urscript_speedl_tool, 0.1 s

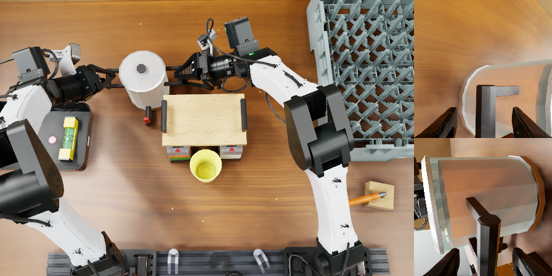R -69 807 419, -92 38 -6, 38 92 3, 44. L -265 806 418, 58 61 54, 70 -71 5, 44. Camera 898, -1 95 30, 100 1 0

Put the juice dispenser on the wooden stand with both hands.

speedl(in_tool([0.000, 0.000, 0.000, 0.00, 0.00, 0.00]), a=5) # right
rq_move(255) # right
speedl(in_tool([0.000, 0.000, 0.000, 0.00, 0.00, 0.00]), a=5) # left
rq_move(255) # left
